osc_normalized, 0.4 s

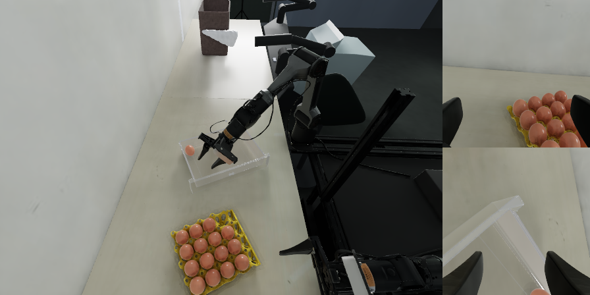R 403 -75 124, 59 25 -77, 81 -24 54, 54. L 185 309 224, 99 8 -12, 9 -99 5, 98. Camera 330 399 736, 3 -66 -75, -100 -5 0

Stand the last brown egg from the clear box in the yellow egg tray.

[0.166, -0.269, -0.047, -0.403, 0.121, 0.070, -0.10, 0.000, 0.000, 0.000, 0.000, 0.000, 0.000, -1.00]
